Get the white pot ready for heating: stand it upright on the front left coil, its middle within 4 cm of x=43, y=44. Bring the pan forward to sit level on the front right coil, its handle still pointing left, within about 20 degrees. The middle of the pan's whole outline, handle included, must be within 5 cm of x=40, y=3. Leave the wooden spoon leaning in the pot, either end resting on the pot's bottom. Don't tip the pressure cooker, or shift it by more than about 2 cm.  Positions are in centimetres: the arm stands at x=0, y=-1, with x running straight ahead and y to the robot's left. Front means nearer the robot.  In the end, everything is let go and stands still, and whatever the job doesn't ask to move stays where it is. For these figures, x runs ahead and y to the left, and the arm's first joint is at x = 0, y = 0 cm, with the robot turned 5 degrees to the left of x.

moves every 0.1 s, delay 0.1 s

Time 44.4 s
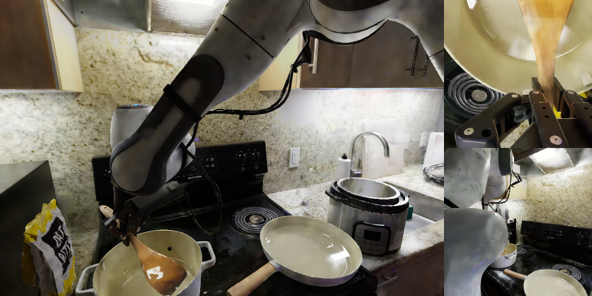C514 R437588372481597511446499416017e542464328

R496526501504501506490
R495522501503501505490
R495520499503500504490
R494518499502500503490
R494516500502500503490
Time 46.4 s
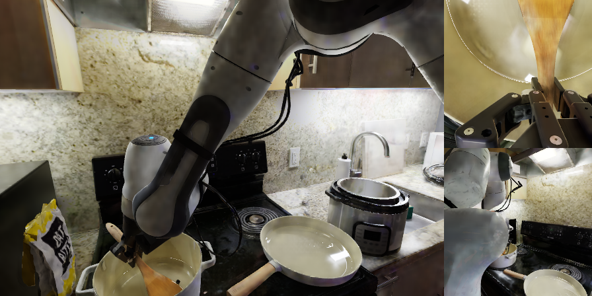C514 R439602371475596515446499416017e538468329

R497500503
R499499502
hold
hold
hold
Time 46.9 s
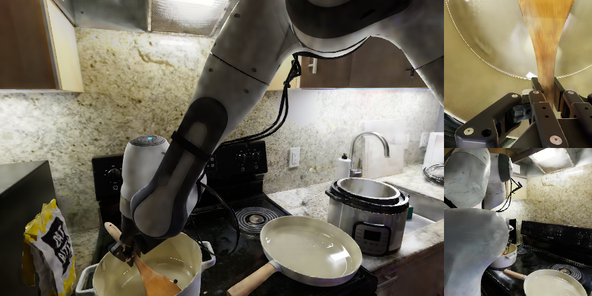C514 R438602372474595516446499416017e537469329

R501500499500500500526
R501500499500500500526
R501499499500500500526
R501499499499500500515
R504488497499500500505
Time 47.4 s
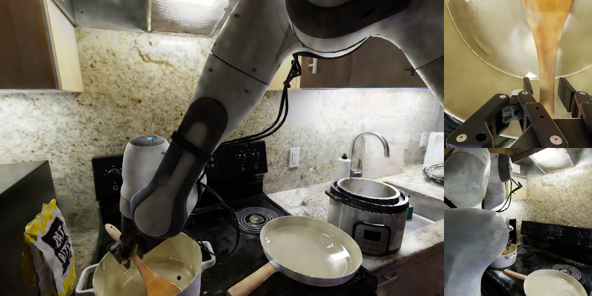C514 R438602372474595516446499416040e537469329

R507477495
R513458492
R520442488
R527431484
R532426481
